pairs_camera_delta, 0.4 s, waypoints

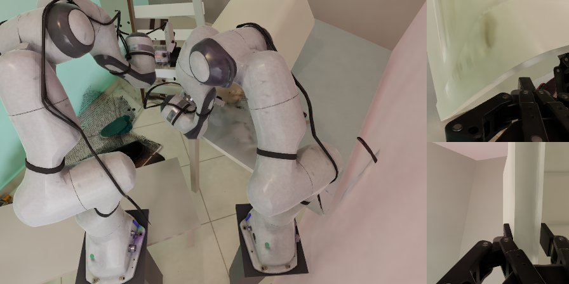R 50 -327 1003, 63 -74 -26, 43 5 90, 36. L -10 -336 1084, 97 -8 21, 19 79 -58, 1. Camera 916, 4 -58 -81

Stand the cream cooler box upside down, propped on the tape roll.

R: position x=+0 y=-1 z=-3 rotation rx=+0.2 ry=+0.1 rz=-0.4 grip=+35 | L: position x=-8 y=+6 z=-9 rotation rx=+0.3 ry=-1.4 rz=-0.3 grip=-1
